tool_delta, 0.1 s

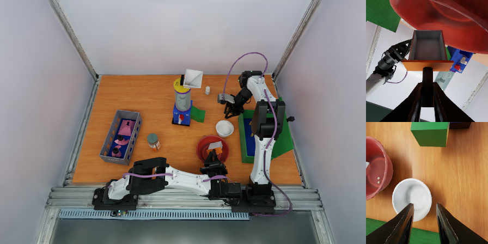R 213 867 554, -47 86 -21, 2 24 97, 30. L 122 832 321, 6 23 97, -91 42 -4, 15. Camera 966, -1 86 51, 100 1 0

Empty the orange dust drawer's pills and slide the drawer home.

R500500500500500500499 L494506500498503479494
